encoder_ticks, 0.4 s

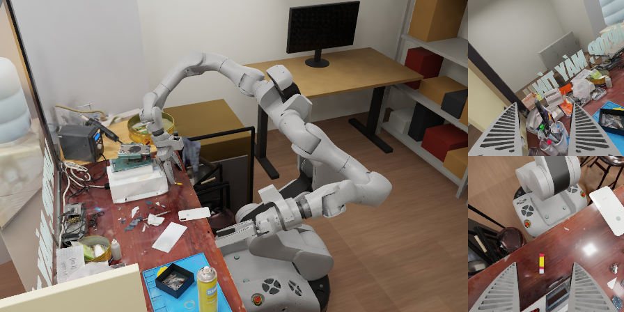R joints 66 -50 -145 -90 15 36 59, 411 -247 61, -23 14 -96, 50 87 1, 99. L joints 108 37 -88 -127 -39 23 -48, 401 555 409, 95 -11 -29, -25 -82 -52, 98. Base. Camera 612 1376 1275, -24 -79 -56, -96 29 0
2796,1484,393,1020,2214,2462,2719,99,3274,2467,1042,603,1603,2306,1497,98,0,0,2048

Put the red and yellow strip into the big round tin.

2773,1485,390,1014,2188,2449,2690,24,3274,2467,1042,603,1603,2306,1497,100,0,0,2048
